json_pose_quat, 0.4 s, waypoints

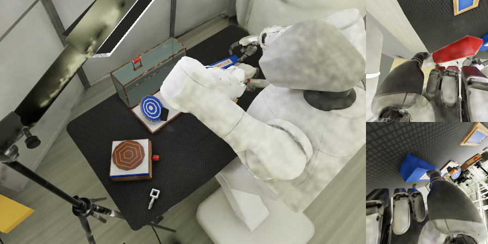R 533 -308 63, 9 53 -84, -98 20 2, 50, tips -46 -68 202, -42 -125 201, -18 -77 99, 1 -78 93, 19 -85 82. L 295 -130 200, -12 -41 -90, 64 -73 25, 31, tips -47 78 197, -47 119 198, -21 74 101, -1 77 95, 18 83 84. Camera -48 557 1043, 40 -33 -86, -64 -76 0
{"right": {"position": [0.533, -0.308, 0.063], "rotation": [0.210, -0.607, 0.744, 0.185], "gripper": 0.050, "thumb": [-0.046, -0.068, 0.202], "index": [-0.042, -0.125, 0.201], "middle": [-0.018, -0.077, 0.099], "ring": [0.001, -0.078, 0.093], "little": [0.019, -0.085, 0.082]}, "left": {"position": [0.295, -0.130, 0.200], "rotation": [0.178, 0.922, 0.320, -0.129], "gripper": 0.031, "thumb": [-0.047, 0.078, 0.197], "index": [-0.047, 0.119, 0.198], "middle": [-0.021, 0.074, 0.101], "ring": [-0.001, 0.077, 0.095], "little": [0.018, 0.083, 0.084]}}

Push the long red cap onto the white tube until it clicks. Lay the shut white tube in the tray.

{"right": {"rotation": [0.210, -0.607, 0.744, 0.184], "gripper": 0.052}, "left": {"position": [0.331, -0.122, 0.147], "rotation": [0.125, 0.819, 0.531, -0.180], "gripper": 0.000}}
